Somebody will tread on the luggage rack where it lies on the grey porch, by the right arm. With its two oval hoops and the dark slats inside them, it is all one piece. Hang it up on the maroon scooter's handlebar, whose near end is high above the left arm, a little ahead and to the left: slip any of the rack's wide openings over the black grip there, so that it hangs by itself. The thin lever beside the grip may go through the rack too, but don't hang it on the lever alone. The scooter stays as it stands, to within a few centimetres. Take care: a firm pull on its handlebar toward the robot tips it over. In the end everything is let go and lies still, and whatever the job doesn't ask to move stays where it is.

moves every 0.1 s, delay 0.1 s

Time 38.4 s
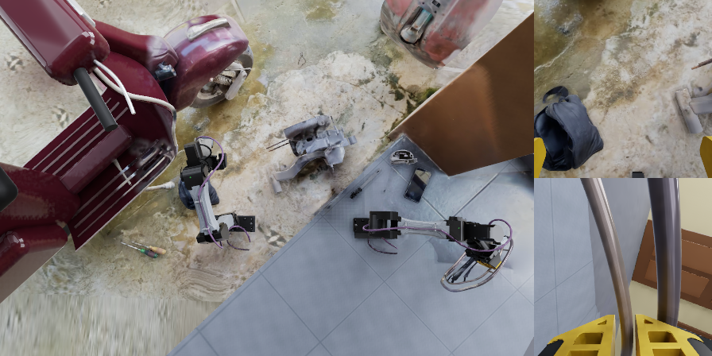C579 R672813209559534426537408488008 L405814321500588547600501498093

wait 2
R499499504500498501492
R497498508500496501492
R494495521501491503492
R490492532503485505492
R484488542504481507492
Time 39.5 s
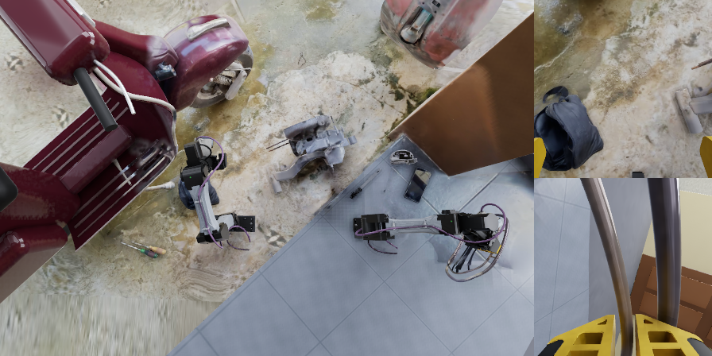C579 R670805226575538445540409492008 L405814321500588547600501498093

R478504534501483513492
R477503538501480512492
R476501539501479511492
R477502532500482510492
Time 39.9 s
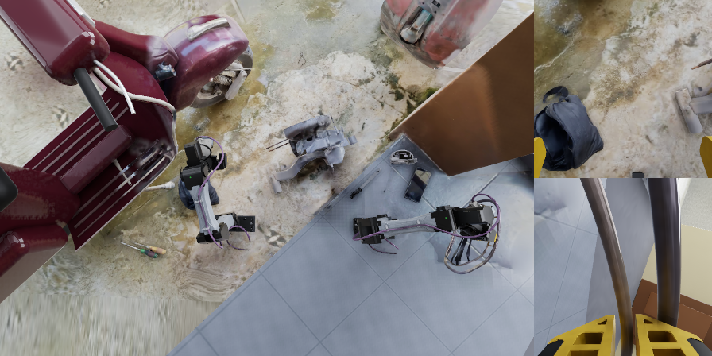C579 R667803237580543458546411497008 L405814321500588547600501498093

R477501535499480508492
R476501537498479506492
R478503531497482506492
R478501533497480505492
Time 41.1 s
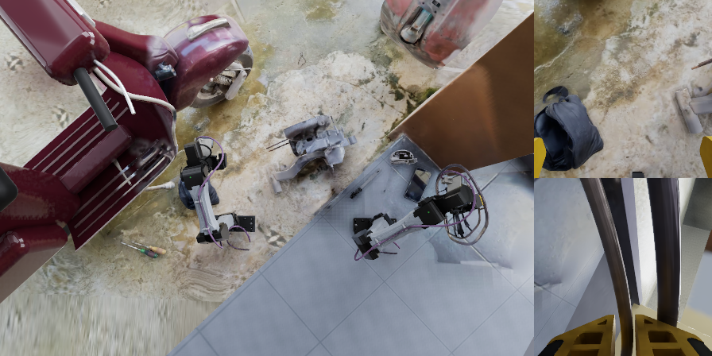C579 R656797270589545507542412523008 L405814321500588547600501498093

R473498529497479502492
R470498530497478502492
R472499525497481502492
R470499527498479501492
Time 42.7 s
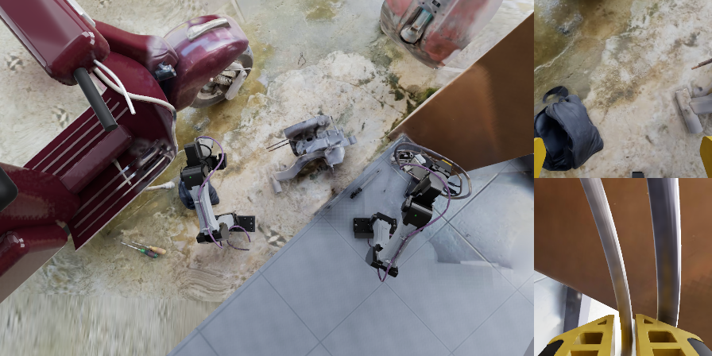C579 R625785303562540567512410542008 L405814321500588547600501498093

R460501520497477501492 L501500500500500499500
R465503517496480501492 L501500499
R463502518496478500492 L506500498500502495500
R460501519496477500492 L512500497500503492500
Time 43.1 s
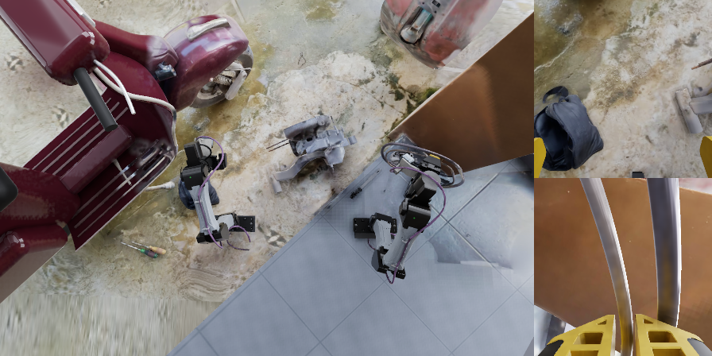C579 R613781309547539580503410543008 L406814321501588547600500498093

R465502517496480500492 L513500496500504491500
R461500515497478500492 L520500493499505486500
R457499513498477500492 L526500490499507482500
R462500510497479499492 L526500489498507483500
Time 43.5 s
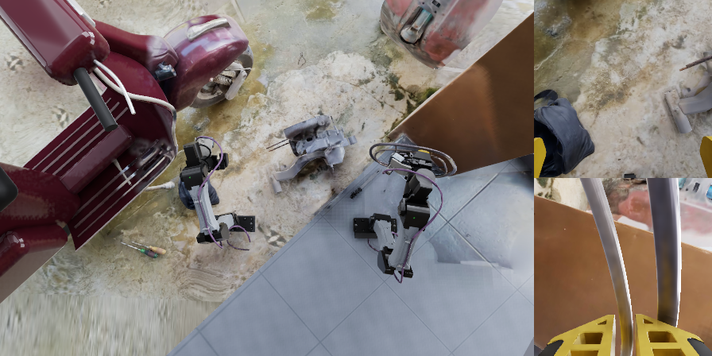C579 R604779313534538586495409542008 L408814322508587548600493495093

R459499507497478499492 L530501487497508481500
R456499505497477499492 L533499485497509479500
R460501503497479498492 L530500485498508480500
R458500501498478499492 L532499483498509479500
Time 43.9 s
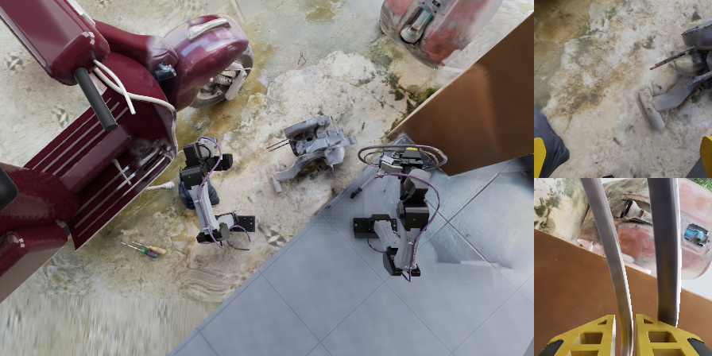C579 R592776315517537591486409539008 L415814321525585547597478489093

R455500501498477499492 L534497482498509477500
R460500501497479498492 L531496484498509479500
R457499500498478498492 L533495484498509478462
R455498499498477498492 L535495484498510477462
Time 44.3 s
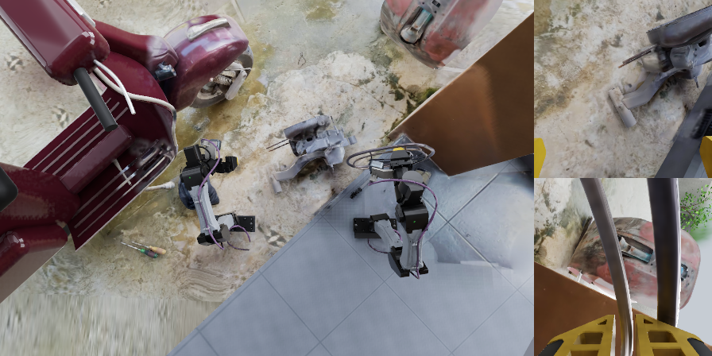C579 R580773314499536593479409535008 L422814319542579544591461483084

R460500499498479498492 L531495484499509479480
R459499495498478498492 L533493485500509478500
R456498491498476498492 L535491485500510476500
R461499490498479498492 L531491488501508479500
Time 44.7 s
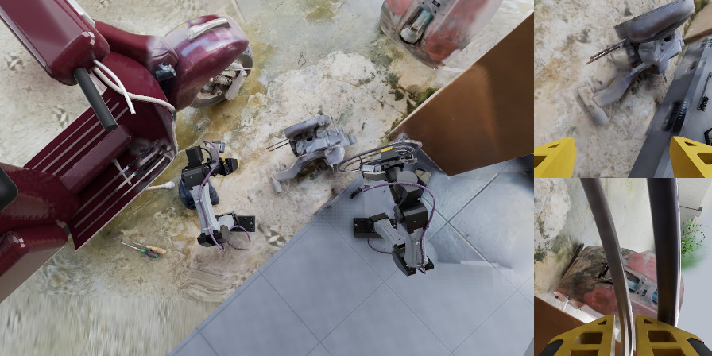C579 R569770314483535592473409530008 L429815316558571539581446479055

R458499486498477498492 L533489488501509478500
R457499483498476498492 L535488487501510477500
R462501484498478498492 L532488488501509479500
R460501482498477499492 L535488484500509478500
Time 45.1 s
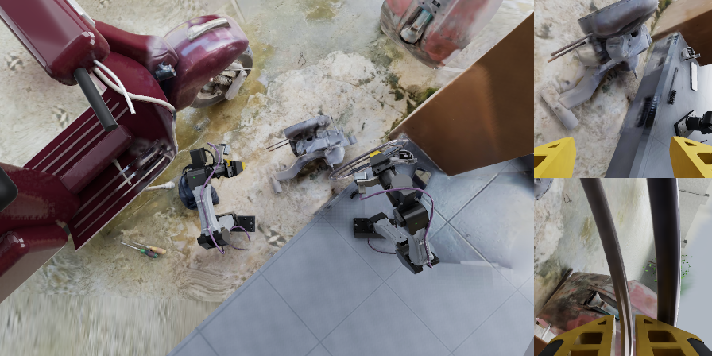C579 R558767309466535587467408523008 L437815313572561534569432474055

R458500480498476498492 L539488479499510477500
R461501481498478498492 L536488479499510479500
R461500480498477498492 L537487478498510479500
R462500480499478498492 L538487477498510479500
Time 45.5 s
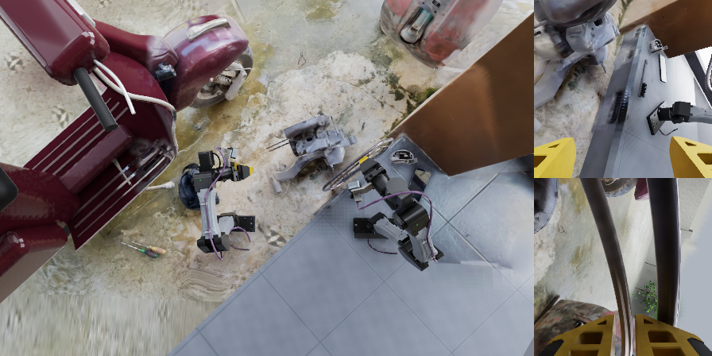C579 R548764304450534579464408517008 L448815308583548526555422470055

R464500480499478498492 L537489475497510480500
R464500477499477498492 L538486474497511480500
R465501474499476498492 L538485475496511480500
R467502474499477498492 L536487476495511481500
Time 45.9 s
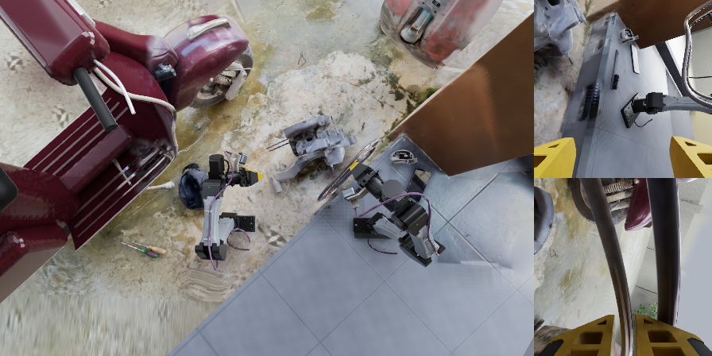C579 R539762298437534570462408510008 L459816300592536516539413469055

R469502471499476498492 L536486477495510480500
R470503469498476498492 L537484477496510480500
R472503470499477498492 L535482478497510480500
R472503468499476499492 L535479479498510480500
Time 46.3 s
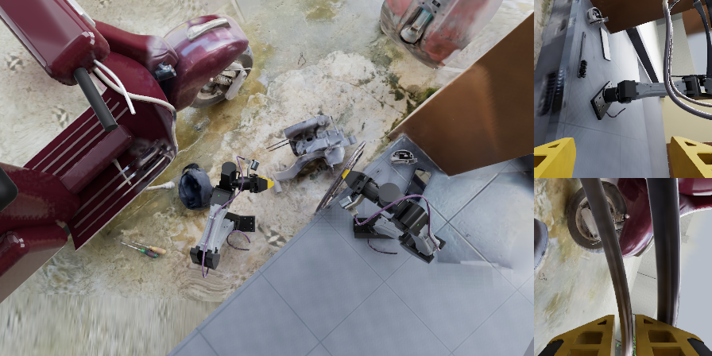C579 R531759290424533556461408502008 L473818290598519502519406473055

R472503466499476499492 L535479480499509480500
R473503468499477498492 L533479481500508481500
R474502469499478498492 L531479483500506481500
R477503473499480498492 L528480487500504482500
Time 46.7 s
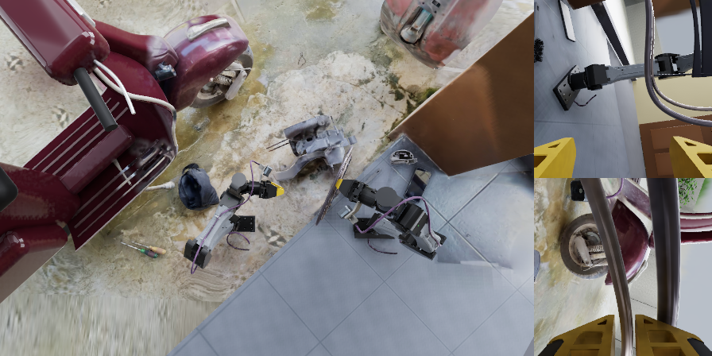C579 R525758282416533543462408495008 L484817282599504488501403477055

R480504476499482498492 L525483488499503483500
R483506478499483498492 L520482490500502485500
R486506482499486498492 L512483495501500487500
R488506484499487498492 L509484496502499489500
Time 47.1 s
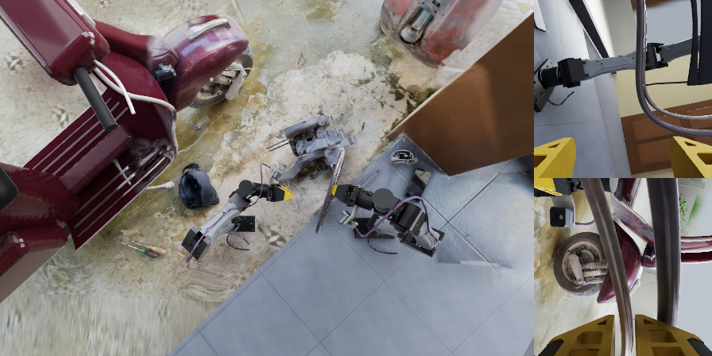C579 R522757278412533535462408492008 L491816278598495482491402481055

R489506485500488498492 L509488496501499490500
R489506485500489498492 L510492495501500492500
R489506485499489499492 L509494496500500493500
R490506487499490499492 L507494496500500493500
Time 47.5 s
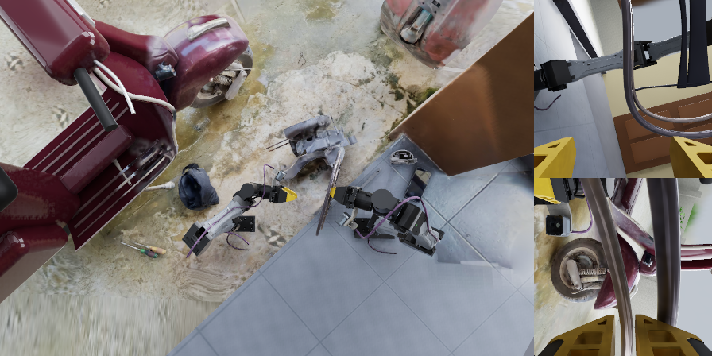C579 R521757276411533532462408490008 L494814276597488480484403481055

R490506489499490499492 L507494496500500493500
R490506489499491499492 L505495497500499494500
R490506489499491499492 L504495498500499495500
R491506490499491499492 L503495498501499495500
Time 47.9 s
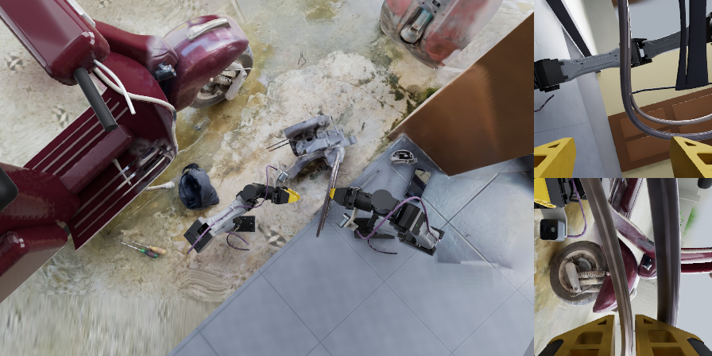C579 R520757276411533531462408489008 L496814275596485479481404482055

R491506491499492499492 L503497499501499496500
R491506491499492499492 L502498500500498497500
R492506492499492499492 L501498501500498497500
R493506494499494498492 L500498501500498497500
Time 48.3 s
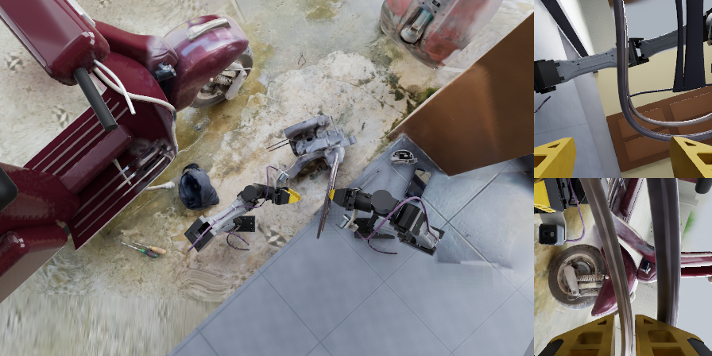C579 R520757274410533528463408489008 L497813275596483478479404482055

R494506497499496498492
R496505500
R498503500
hold
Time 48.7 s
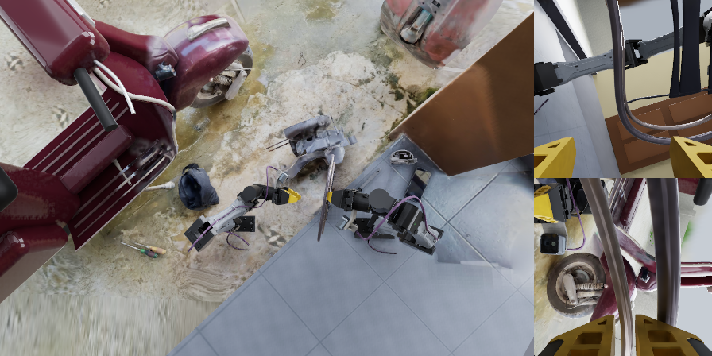C579 R518758273409534523462408487008 L497813275596481479478404481055

hold
hold
hold
hold
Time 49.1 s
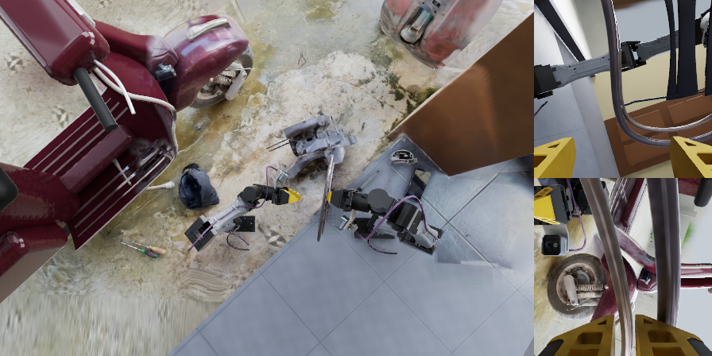C579 R518759273409534523462408487008 L497812275596480480476405481055

hold
R501499501501500501492 L501500499
R500498501 L502499498
R498495501501498503492 L505496498500499498500
R496492501500496505492 L507493498499498496500
R494488500501494507492 L510489498499497494500
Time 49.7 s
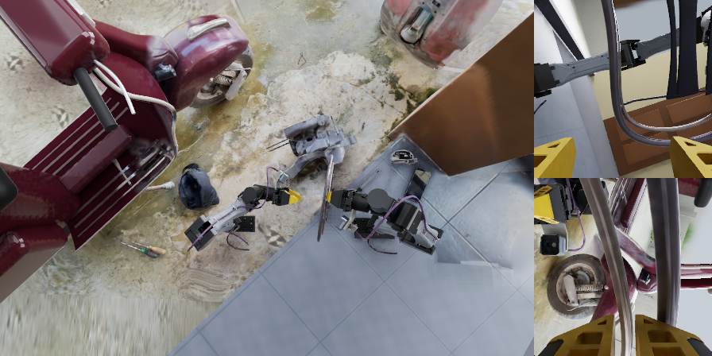C579 R518759273409534522462408487008 L498812274596480480476405482055

R492484500501492509492 L510484498500496492500
R489481500502491510492 L511480498500495490500
R487480500502491511492 L511477499500495489500
R488481500502492511492 L513476500501495490500
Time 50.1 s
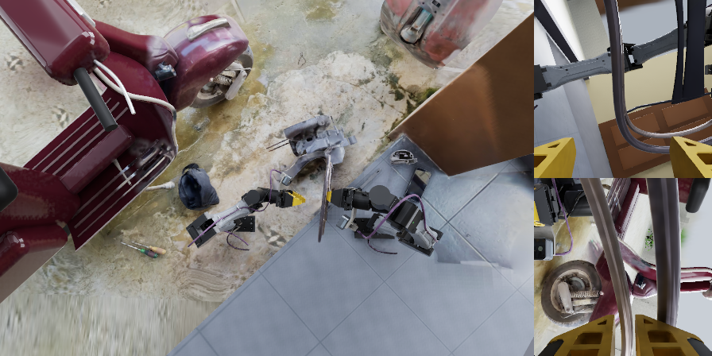C579 R517757273407531517466407487008 L502812272595476482472405483055

R490483499502493510492 L514474501501495490500
R493486500502495508492 L516472501502496490500
R496487499502496506492 L518473501503497490500
R497489500502497506492 L518475501503498491500
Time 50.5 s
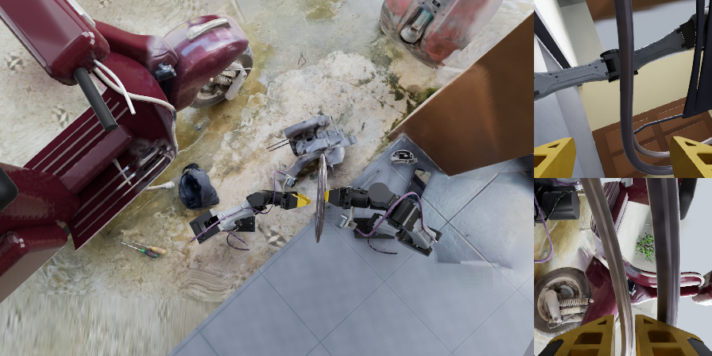C579 R515755273404527513472405485008 L507810271594471484468406484055

R497490501502498505492 L517475500503498492500
R498490501502498505492 L511477501504498493500
R498490501502499505492 L509477501504498493500
R498491501502499504492 L509480501504498494500
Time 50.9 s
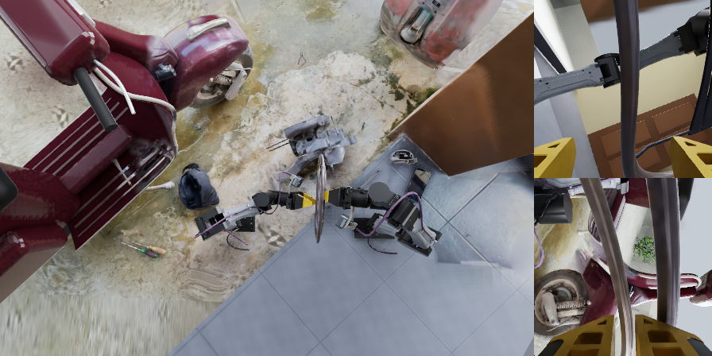C579 R515754273404525512473405484008 L512807270593468485465407485055

R498493501501499503492 L510481500504499495500
R499493500501499503492 L508482500504499495500
R499493501501500503492 L508483500504499495500
R499493501502500503492 L509484500504499495500
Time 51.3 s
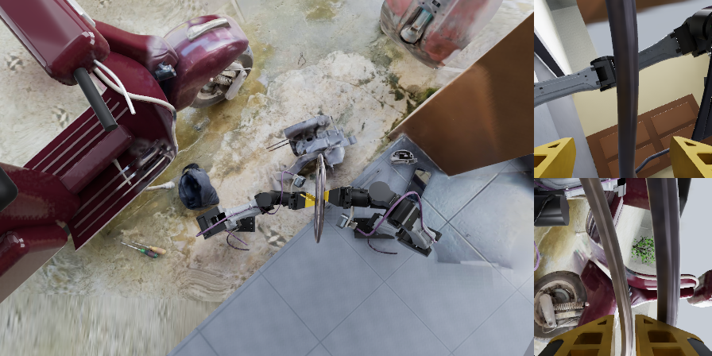C579 R515754273404524511474405485008 L514805270593466485464408485055

R499493501502500503492 L509484499504499496500
R499493501502500503492 L506483500504499495500
R499493501502501503492 L504483500504499495500
R499493501502501503492 L504486501503499496460
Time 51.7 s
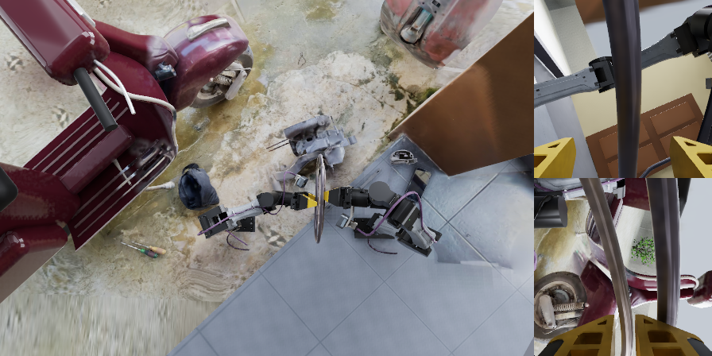C579 R515754272404524510474405485008 L516804270593466485464408484055

R499494502502501503492 L503487501503499496460
R499493501502501503492 L502486501503499496465
R499492501502501503492 L502487501503499496484
R500491501502501503492 L502487500504499497489
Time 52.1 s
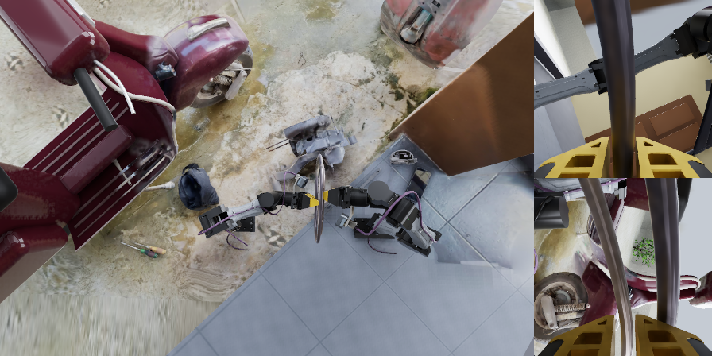C579 R514754273404525510474405485008 L517804270593465485463408485011

R500491502502501503492 L502487500504499497489
R500492502502501503492 L501488500503499497489
R499493502502501503492 L500489500503499497490
R498495502 L499492499502500497490
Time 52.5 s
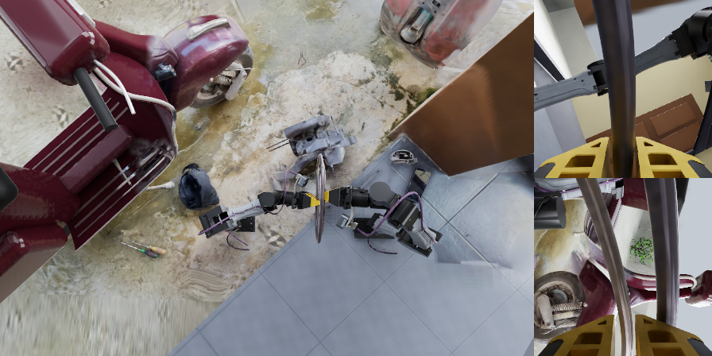C579 R515753272403523510475404484008 L517803270593465485463409483011

R498496503 L499493499502500497490
R498498503 L498494499502500498490
R499498503 L498495499
R499499503 L498496498
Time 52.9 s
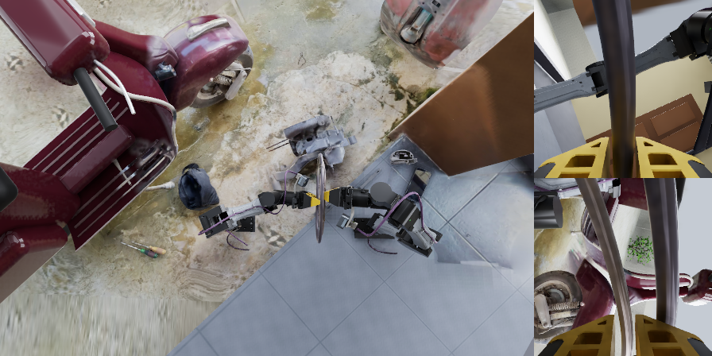C579 R515752272403522510477404483008 L518802270592465485463409483011

R499499502 L498496498
R499500502 L498496498
R499500501 L498497498
R499499501 L498497498
R499500501 L498497499
R499500502 L498497498
R499500502 L498497498
L498497498
L498497499
L498497499
L498497499
L498496499
L498496499501500498490
R499502501500500499492 L497493499501500496490
R499503501500500498492 L496491500500500495490
R500505501500500497492 L494488500500500494490
R500506501500500496492 L493486500500500492490
R500506501500500496492 L493485500500500492490
R500507500499500496492 L493484500500500492490
R500507501499500496492 L493484500500500492490
R500507501499500496492 L493485500500500492490
R501507501500500496492 L493485500500500492490
R500507500500500496492 L493485500500500492490
R500507500499500496492 L493485499500500492490
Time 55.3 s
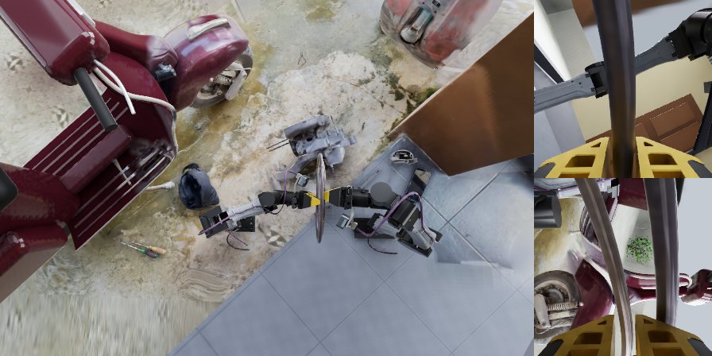C579 R514752272403521510477404483008 L518802271592464485462409482011

R501508500499500496492 L493486499500500492490
R502509501499501496492 L494487499500501493490
R502510500499500496492 L494488499500501494490
R502509500499500496540 L494488498500501494490
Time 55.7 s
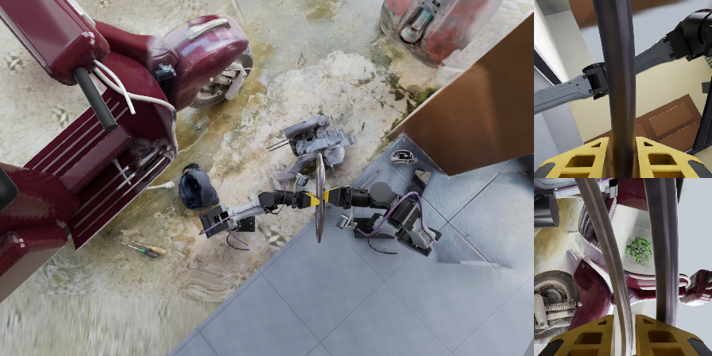C579 R514751272403521510477404482008 L518801271592463486461410482011

R502509500499500496540 L494488498500501494490
R502509499498500496531 L494489499500501495490
R500512498496499496500 L498496501
R500512498495499496500 L500499502
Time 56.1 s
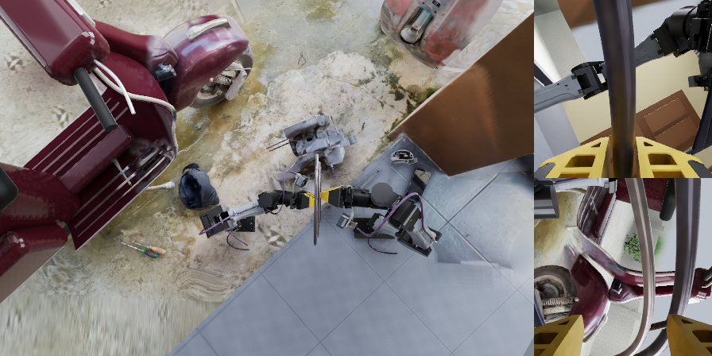C579 R515750273403520512477405480048 L516798270589458483455413481011

R500512498495499496500 L500500503
R500512499495499496500 L500500503
R500511499496499496500 L500500503
R500509499496499497500 L501500502
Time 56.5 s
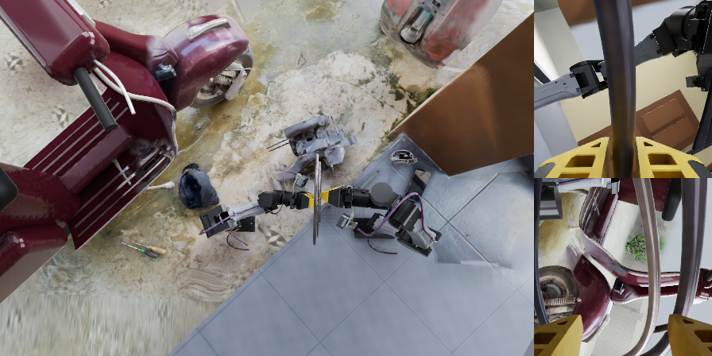C579 R515751273403522512476405481049 L516798269589458483455412483011

R500507498497499498500
R506505498 L500500503
R513503497 L500499503
R523501493 L496496506500496498490
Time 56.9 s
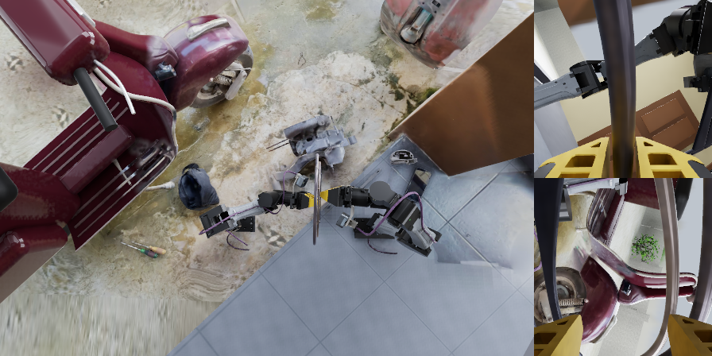C579 R515754274404525513473405483049 L516798269589458483455412483011

R530499487501497502500 L493492509501495496490
R530499480502496502500 L486486516502491494490
R526501476502495503500 L480480522504487491490
R519504474501494502500 L473474530505483490490
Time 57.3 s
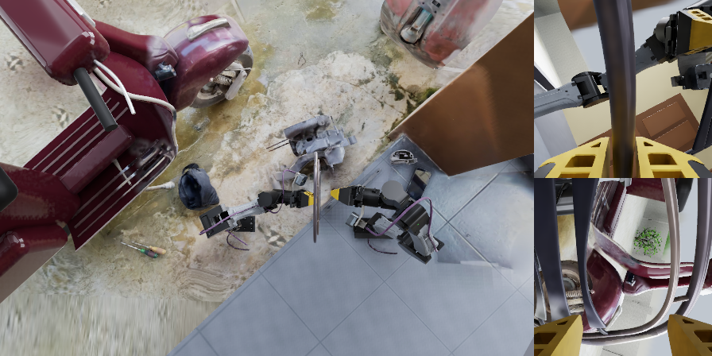C579 R525754273404524516474405485049 L516798272590458487456412482011

R515505477501495502500 L468468533507479488490
R509503483501495502500 L471470523507483490490
R506502487501496502500 L472472523506482491490
R505500489502497502500 L474477525506481494490
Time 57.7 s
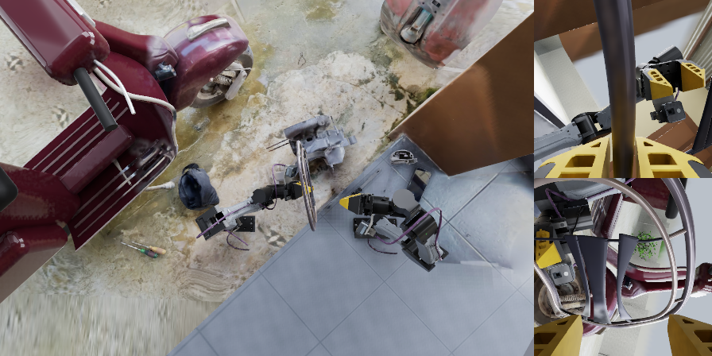C579 R530756267403522513476404484049 L509791283587451502453417471011

R502500492502497501500 L479484524505483497490
R502497493502498502500 L478485530504481498490
R502496494502498502500 L478486534502480499490
R501496494502498502500 L483489530501482501490
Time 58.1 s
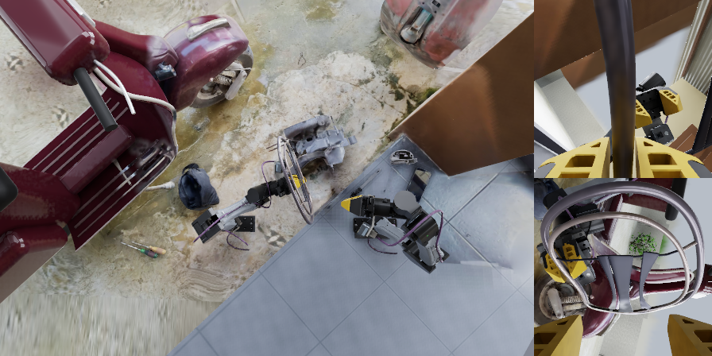C579 R531757266403522513476404484049 L502785290582444513454422458011

R501496495502498502500 L481488531500482502490
R500496495502498502500 L479485532500481502490
R500496496502498502500 L479484530500482503490
R500496497502498502500 L476479530501482502490
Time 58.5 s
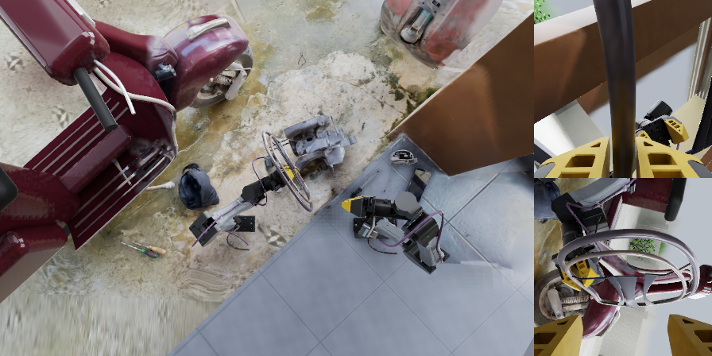C579 R532757265403522512477404484049 L495782300578444528462423449011

R499496499 L474476530501482502490
R499496499 L474475527502483502490
R500497501 L472474527502482501490
R500498501 L472474527502482502490
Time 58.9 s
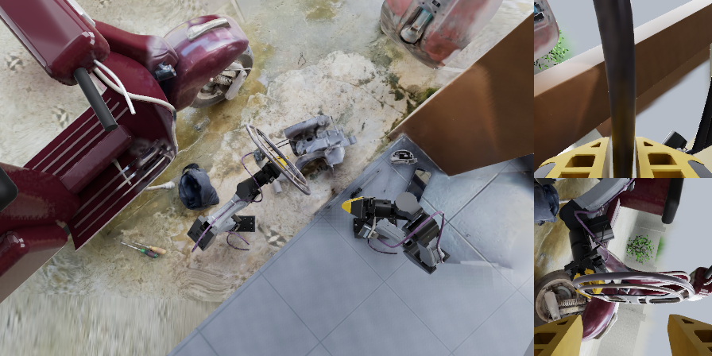C579 R532756264403520511478404483049 L486777310571444543473423442011

L473475525501483502490
L471474524501482502490
L468474521501482502490
L471476517501484503490
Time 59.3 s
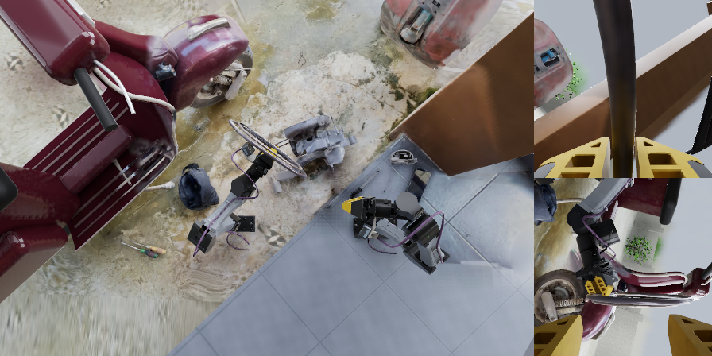C579 R532756264403520510479404482049 L476771320561443555484423438011

L467475512501483503490
L465473507501482503490
L469476503501484503490
L466474500502483502490
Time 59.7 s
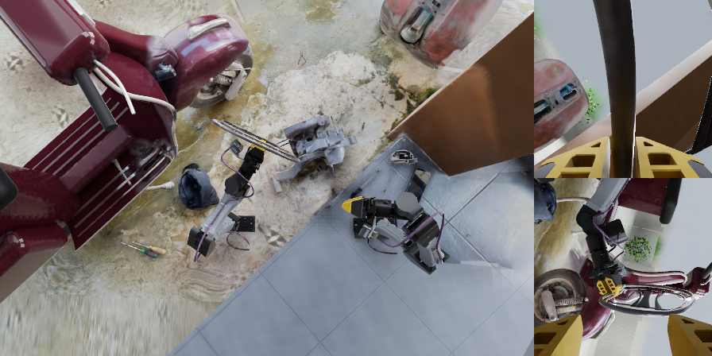C579 R532756265403520511479404482049 L466766325549443566497423436011

L464474499502482503490
L468477499501484503490
L466476499500483503490
L465476499500482504490
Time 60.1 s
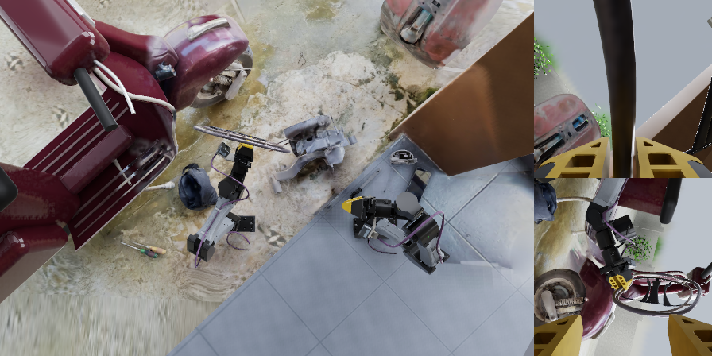C579 R532756265403520511479404482049 L454760326535441573509424435011

L470480499499485505490
L468480497499485505490
L468479494499485505490
L471481493498486505490
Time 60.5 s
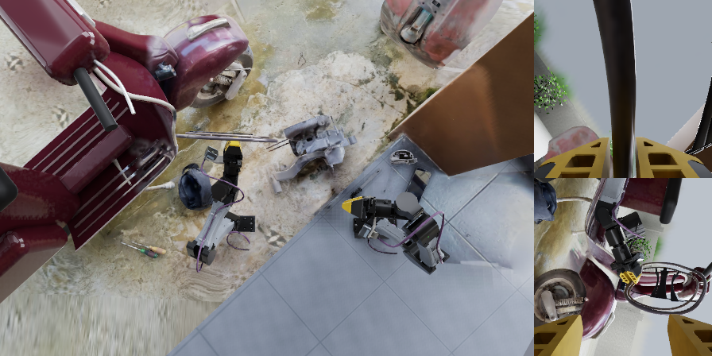C579 R532756265403520511479404482049 L441753326518440578520425437011

L472479488498487505490
L472478485498488505490
L471477483498488506490
L482485488497492506490
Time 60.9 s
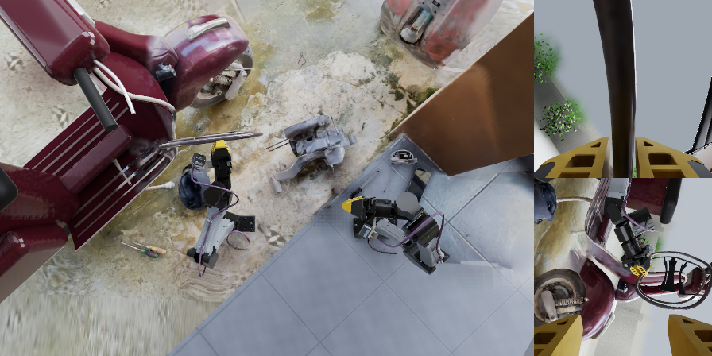C579 R532756265403520511479404482049 L429746322503439579530425441011

L484486488496493506490
L484488490495493507490
L480488491493491508490
L486494496492493508490
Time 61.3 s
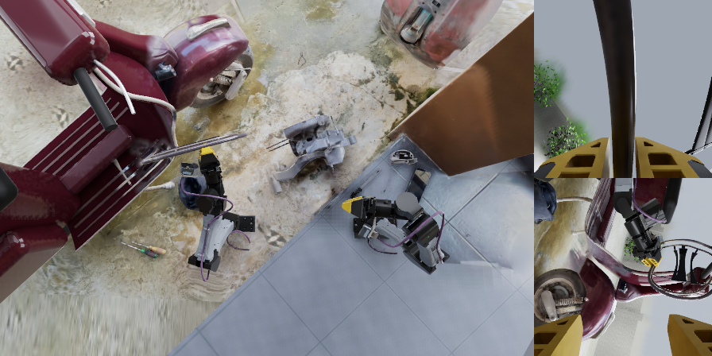C579 R532756265403520511479404482049 L419738315491436576536427443011

L487493495492494508490
L486492496492494508490
L482491496491493508490
L492497501490497508490
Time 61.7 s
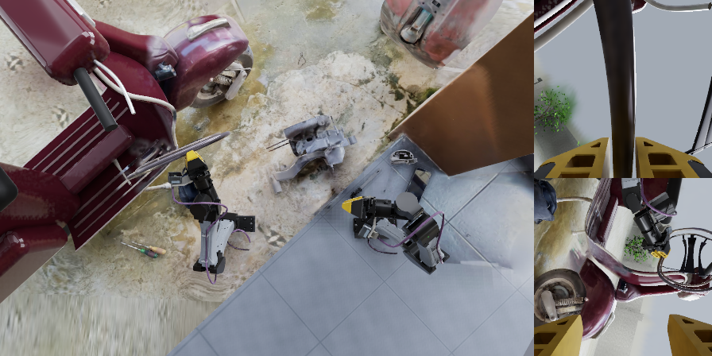C579 R532756265403520511479404482049 L408731308478435573544427448011

L496494503490500507490
L497491505489502507490
L496492509488502507490
L497491514488504505490
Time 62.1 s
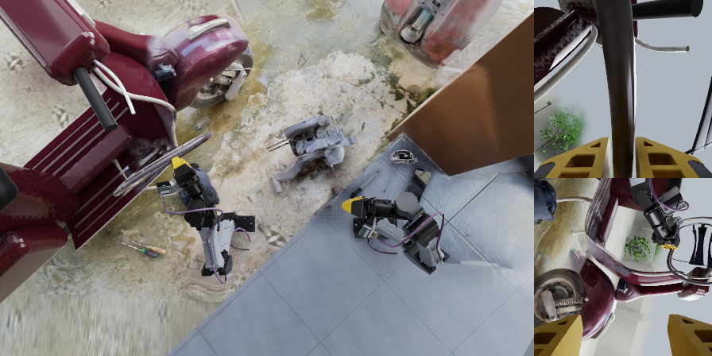C579 R532756265403520511479404482049 L400723300469433567551429453011

L502496522486507504490
L504498527485509504490
L506509534483510504490
L504516542481510503490
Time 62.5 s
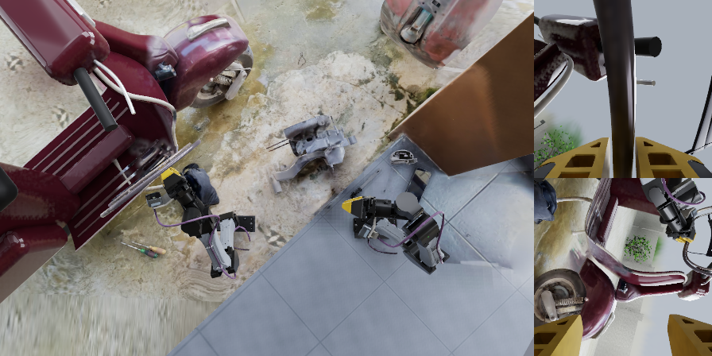C579 R532756265403520511479404482049 L397711291467428560555433450011

L503521546479509502490
L501521547478509501490
L500521546479508500490
L500521542480508500490
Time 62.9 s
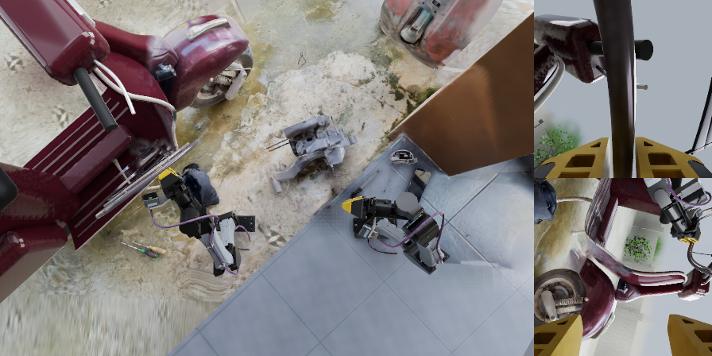C579 R532756265403520511479404482049 L396707292468428562556433451011

L501523539481508500490
L501520535482507500490
L502518533483507500490
L502516531485507501490
